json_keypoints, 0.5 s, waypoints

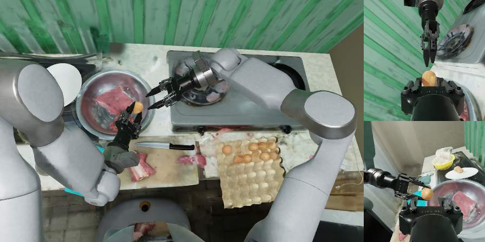R 484 -5 377, -26 84 -48, 94 11 -32, 56. L 469 36 356, 90 -31 -31, -44 -54 -72, 40. Camera 147 20 1137, 32 -17 -93, -6 -99 16
{"right": {"points": [514.8, -105.6, 434.2, 448.2, -8.8, 388.9, 520.1, -0.7, 364.8]}, "left": {"points": [360.9, 73.2, 393.0, 455.4, 19.3, 334.0, 481.8, 52.1, 377.1]}}

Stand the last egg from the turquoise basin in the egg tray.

{"right": {"points": [502.9, -67.5, 413.2, 435.3, 29.1, 368.4, 508.3, 37.5, 343.6]}, "left": {"points": [360.8, 73.0, 392.9, 457.8, 22.2, 337.9, 479.4, 49.2, 373.4]}}
